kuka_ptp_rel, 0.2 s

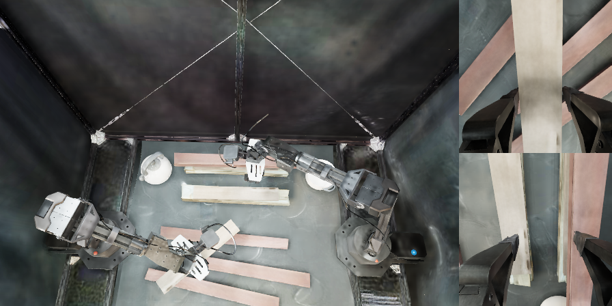R joints -32 18 -6 8 66 -33, 234 -42 152, -1 25 -97, 100 -2 -1, 62. L joints -18 2 30 17 54 -68, -57 125 97, 18 -18 -97, -75 -66 -2, 50. Camera -190 11 1251, 41 1 -91, 3 -100 0

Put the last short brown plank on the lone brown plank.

R: PTP_REL {A1 1.14, A2 -3.35, A3 4.47, A4 -0.14, A5 -1.23, A6 0.97}
R: GRIP(62.8)
L: PTP_REL {A1 2.50, A2 -2.05, A3 1.47, A4 -0.86, A5 -0.78, A6 5.47}
L: GRIP(37.0)
